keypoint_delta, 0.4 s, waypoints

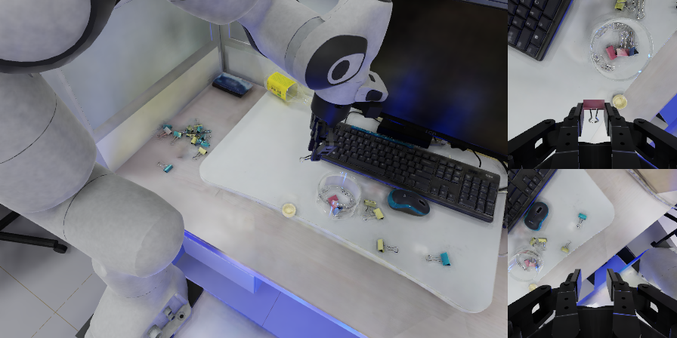R 385 349 271, -13 99 -7, 29 -3 -96, 31. L 136 524 500, -10 99 -2, 6 -1 -100, 24. Camera 735, 0 76 64, 100 0 0

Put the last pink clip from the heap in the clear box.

R556436405538501518518504514 L561525450519503529525501483
